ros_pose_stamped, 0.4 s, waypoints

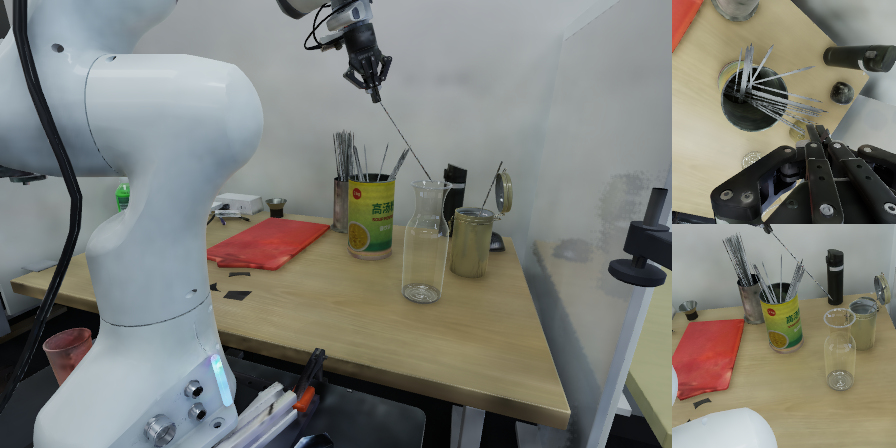R 675 6 418, 24 -23 -94, 64 -69 33, 4. Camera -218 -335 386, 85 43 -31, 45 -89 0
pose: {position: {x: 0.6747, y: 0.0060, z: 0.4181}, orientation: {x: 0.918, y: 0.360, z: 0.070, w: 0.154}}
gripper: {position: 0.0042}

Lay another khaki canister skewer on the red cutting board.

pose: {position: {x: 0.5830, y: 0.1536, z: 0.3928}, orientation: {x: 0.825, y: 0.525, z: -0.009, w: 0.208}}
gripper: {position: 0.0004}
